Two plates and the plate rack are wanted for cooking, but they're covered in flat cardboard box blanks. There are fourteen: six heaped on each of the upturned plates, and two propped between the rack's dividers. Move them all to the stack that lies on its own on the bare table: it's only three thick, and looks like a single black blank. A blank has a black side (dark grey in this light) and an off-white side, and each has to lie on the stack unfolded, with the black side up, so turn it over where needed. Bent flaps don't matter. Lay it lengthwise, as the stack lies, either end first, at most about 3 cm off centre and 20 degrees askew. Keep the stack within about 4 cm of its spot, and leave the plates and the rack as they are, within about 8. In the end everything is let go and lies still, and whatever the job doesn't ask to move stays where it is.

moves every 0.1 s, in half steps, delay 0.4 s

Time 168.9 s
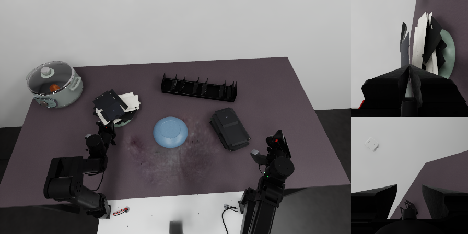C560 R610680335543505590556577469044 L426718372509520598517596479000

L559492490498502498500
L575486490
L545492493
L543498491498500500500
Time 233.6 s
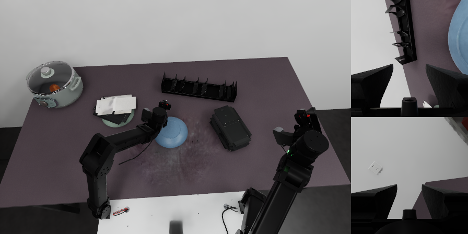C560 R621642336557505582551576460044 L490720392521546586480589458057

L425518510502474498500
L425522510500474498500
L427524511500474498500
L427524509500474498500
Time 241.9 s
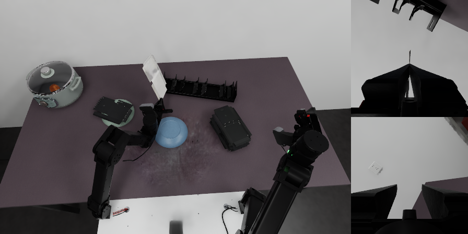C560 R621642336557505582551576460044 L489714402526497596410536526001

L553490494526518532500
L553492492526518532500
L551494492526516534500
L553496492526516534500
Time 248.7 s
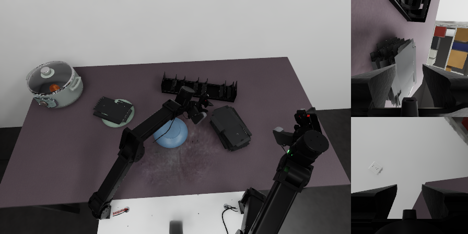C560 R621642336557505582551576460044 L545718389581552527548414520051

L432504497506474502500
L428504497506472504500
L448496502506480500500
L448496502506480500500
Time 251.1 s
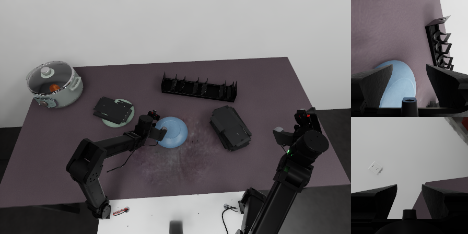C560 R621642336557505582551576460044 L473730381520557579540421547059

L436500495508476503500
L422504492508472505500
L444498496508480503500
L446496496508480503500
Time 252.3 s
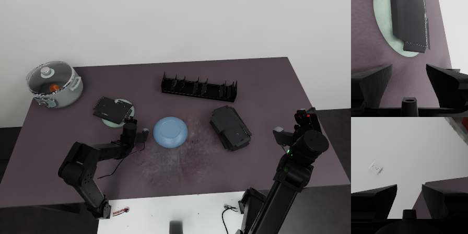C560 R621642336557505582551576460044 L438736377479553582528422557059

L478494498506492500500
L482496499504492500500
L482496499504492500500
L482496497504492500500
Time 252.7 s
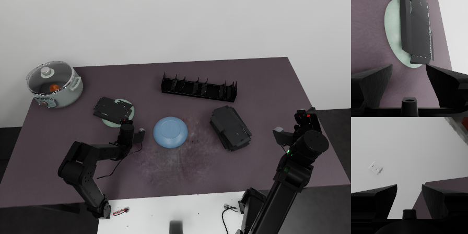C560 R621642336557505582551576460044 L432737376472551581526423558059

L482494497504492500500
L488494499504496498500
L492494499
L498494500
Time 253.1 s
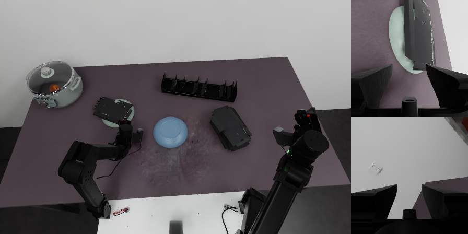C560 R621642336557505582551576460044 L429738375468551580524423558059

L500492500
L502492500
L502494500
L500496502
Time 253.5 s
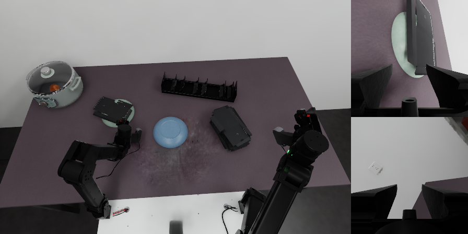C560 R621642336557505582551576460044 L427738375467550580523423559059

hold
hold
hold
hold
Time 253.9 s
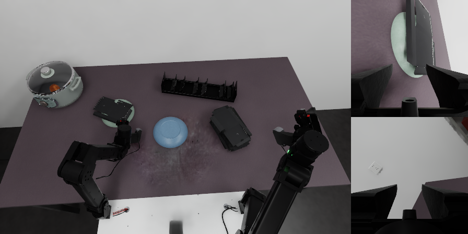C560 R621642336557505582551576460044 L427737375467550580523422558059

hold
L501498518
L501496536
L502496548
L500500548
L500504528
L499504510
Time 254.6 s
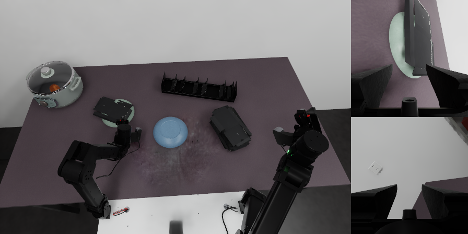C560 R621642336557505582551576460044 L427736378467549581522421557059

L500496498506500498481
L498486494516500495481
L497476492525498492469
L496468494527498490478
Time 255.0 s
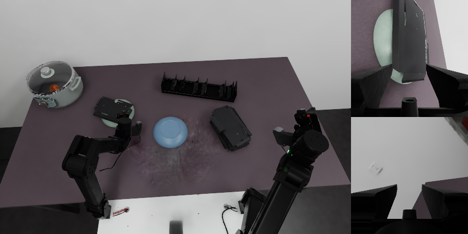C560 R621642336557505582551576460044 L427736384467549581522421557059

L497466492527500488468
L495466490527500488478
L498476494519500491492
L500488500508500497500
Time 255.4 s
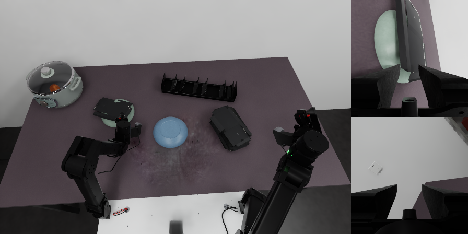C560 R621642336557505582551576460044 L427734382468541586518414548022

L500478502
L500466502
L500458502
L500462500
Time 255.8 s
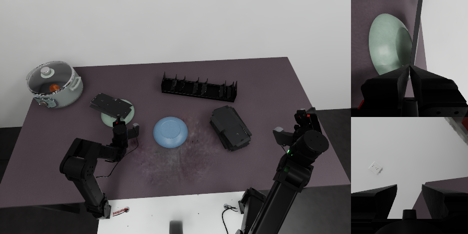C560 R621642336557505582551576460044 L426730381470532590513408537001

L500478500
L502494500
hold
hold
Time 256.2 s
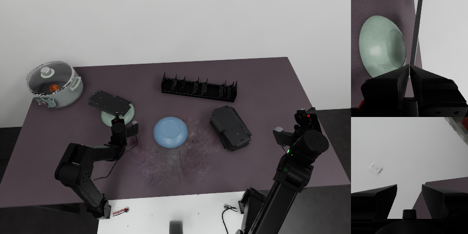C560 R621642336557505582551576460044 L426722381470531590513408536001

hold
hold
hold
hold
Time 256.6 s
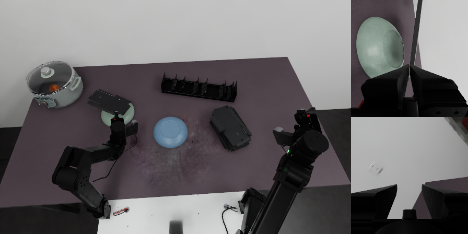C560 R621642336557505582551576460044 L426722381470532590513408537001

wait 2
L528494496502506500499
L559490492502512500499
L575486490504516500499
L545490491502510500499
L542490495502508500499
L556488496504510500499
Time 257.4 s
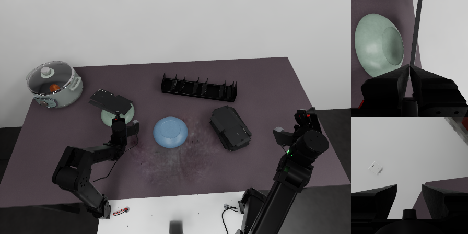C560 R621642336557505582551576460044 L432721381475531592515408536001

L575488496504514500499
L546492497504508500500
L544490499504506500500
L556488498504508498500
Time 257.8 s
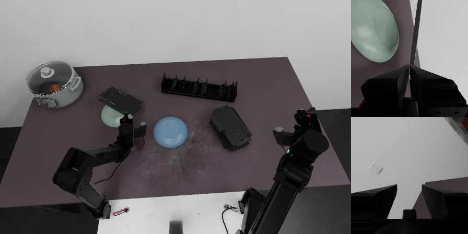C560 R621642336557505582551576460044 L443719379483530594518407533001

L575486496504514498500
L546492495502508500500
L544494495502506500500
L555492494502508500500
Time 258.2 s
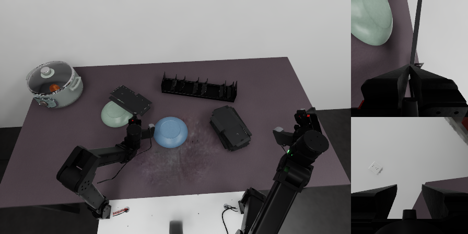C560 R621642336557505582551576460044 L455717379490528595520407530001

L573490491504512498500
L546494495502508500500
L544494495502506500500
L557490494504508498500
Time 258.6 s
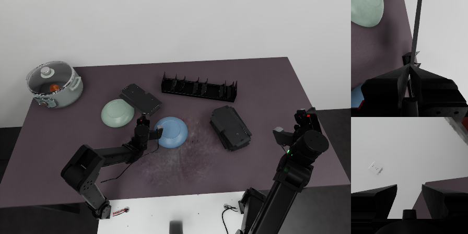C560 R621642336557505582551576460044 L466716378498527596521406527001

L575492490504512498500
L546494495502506500500
L544492495502504500500
L555492494502506500500
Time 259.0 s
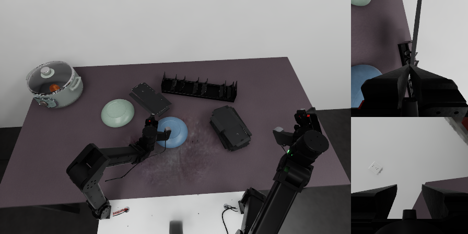C560 R621642336557505582551576460044 L480714376507525597522405523001

L573494487502510500500
L547498491502506500500
L545498491502504500500
L555496490502506500500
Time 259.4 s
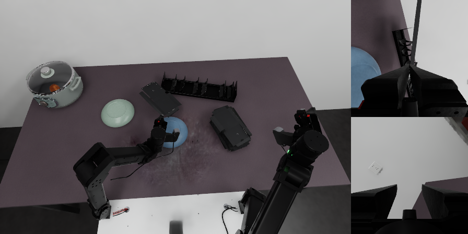C560 R621642336557505582551576460044 L490713375511524596523405521001

L571494485502510498500
L547498491
L543500491500504500500
L555498488502504500500
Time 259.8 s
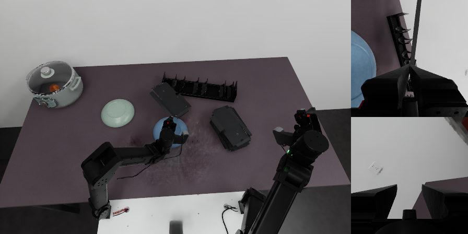C560 R621642336557505582551576460044 L501712373517523596523404518001

L572498479502508500500
L547502485
L543502487500504500500
L551500484502504500500
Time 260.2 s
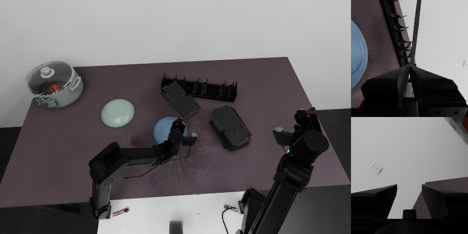C560 R621642336557505582551576460044 L513711371523522595523404516001

L568500475502508498500
L548502482500506500500
L543502485500504500500
L552502482502504500500
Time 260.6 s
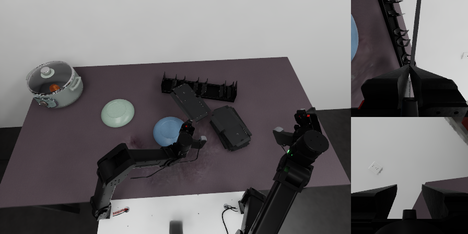C560 R621642336557505582551576460044 L526711367529520594523404514001

L566504471502508500500
L546504477
L542504481500504502500
L552502480502504500500
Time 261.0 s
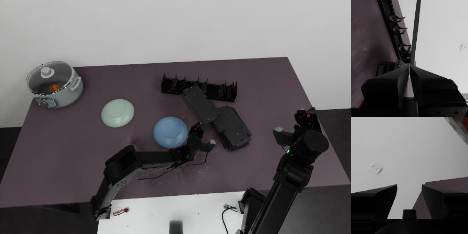C560 R621642336557505582551576460044 L535711364532519593522403512001

L565506469502506500500
L544506475
L542504479500504502500
L550502478502504500500
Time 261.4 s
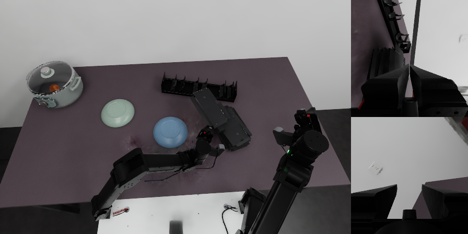C560 R621642336557505582551576460044 L545711359537518591522403511001

L563506469502506500500
L544510473
L538518477500504504500
L538522479
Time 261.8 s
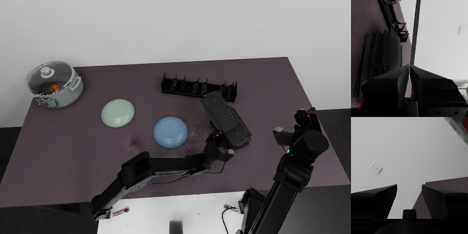C560 R621642336557505582551576460044 L556710354541517589521403509001

L538526475500502502500
L530522476
L513524491
L498528502
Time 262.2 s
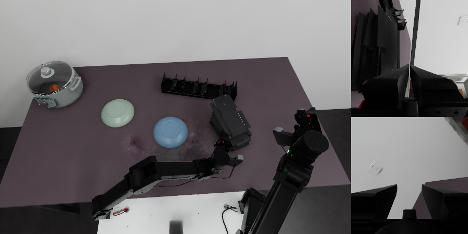C560 R621642336557505582551576460044 L565712348545517588521403508001

L494530506
L494528504
L496524504
L494522504
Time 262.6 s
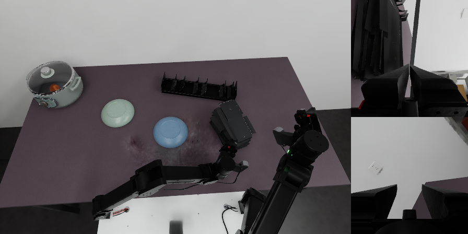C560 R621642336557505582551576460044 L570716344547517586522403507001

L494524504
L494524502
L496520502
L496512504
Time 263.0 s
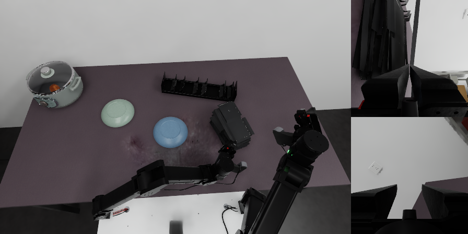C560 R621642336557505582551576460044 L569719344547517587522403508001

L496508504
L496506504
L496506504
L496506504
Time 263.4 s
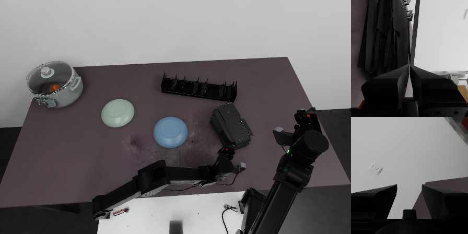C560 R621642336557505582551576460044 L569722344547518587522403508001

L496506504
L498506502
hold
hold
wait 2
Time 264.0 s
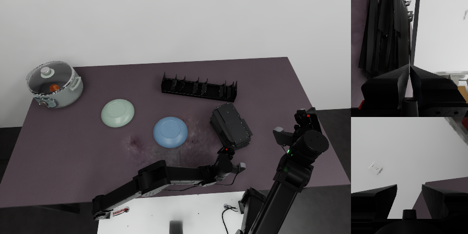C560 R621642336557505582551576460044 L569722344546517587522403508001

L498502502495502516524
L498502502490500529524
L483496493487500533517
L467488485488500527500
L465466481493500519500
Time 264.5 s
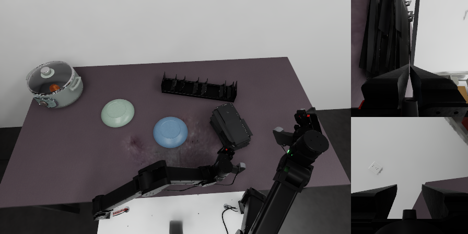C560 R621642336557505582551576460044 L569723344546519587525403508007

L472446476493502516500
L465428465495502508540
L455422457498502504540
L445426452500500502540
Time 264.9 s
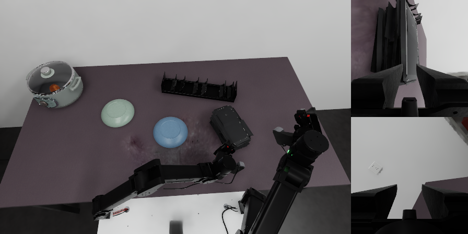C560 R621642336557505582551576460044 L563719343540534585542411515024

L441432451500500502540
L462460471500500502537
L485484489500500500521
L496504498498502502507
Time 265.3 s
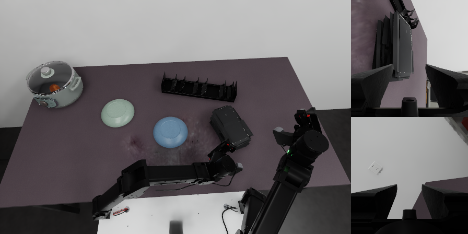C560 R621642336557505582551576460044 L556706336540535585544412516069

hold
hold
hold
L502496498
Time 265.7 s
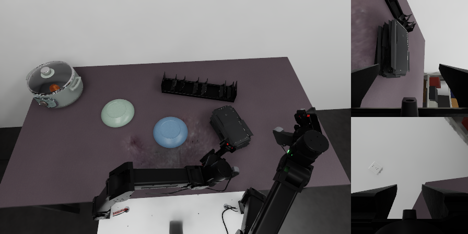C560 R621642336557505582551576460044 L551701332540535585544412516105

hold
hold
hold
hold
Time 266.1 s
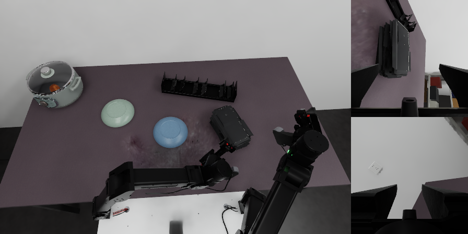C560 R621642336557505582551576460044 L551701332540535585545412516105

hold
hold
hold
hold
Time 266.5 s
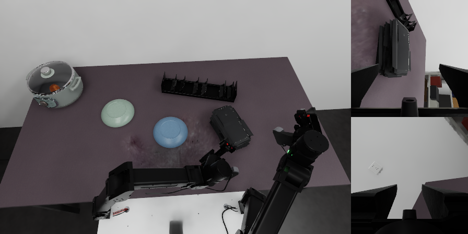C560 R621642336557505582551576460044 L551701332540536584545412516105

hold
hold
hold
hold
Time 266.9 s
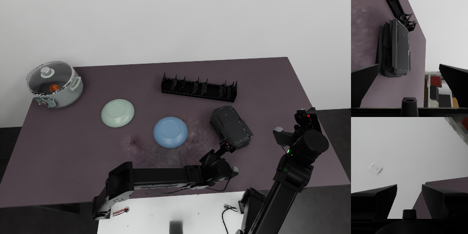C560 R621642336557505582551576460044 L551701332540536584545412516105

hold
hold
hold
hold
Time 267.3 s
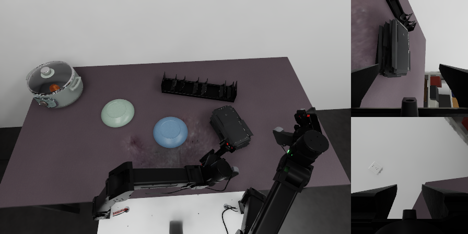C560 R621642336557505582551576460044 L551701332540536584545412516105

done
